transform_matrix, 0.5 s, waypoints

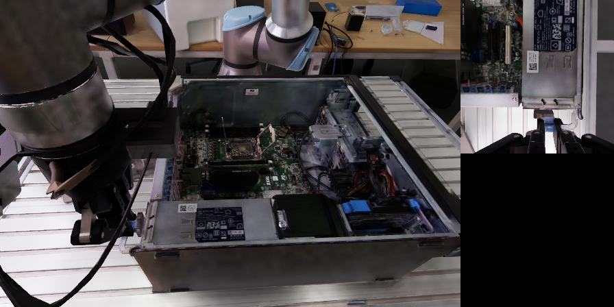R 590 -214 154, 0 0 -100, 100 0 0, 14. Camera 766 -94 464, -69 6 -72, 6 100 3
matrix: 0.002 1.000 0.002 0.590 1.000 -0.002 0.003 -0.214 0.003 0.002 -1.000 0.154; gripper: 0.014

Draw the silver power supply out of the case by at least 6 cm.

matrix: 0.003 1.000 0.001 0.590 1.000 -0.003 0.003 -0.244 0.003 0.001 -1.000 0.154; gripper: 0.010
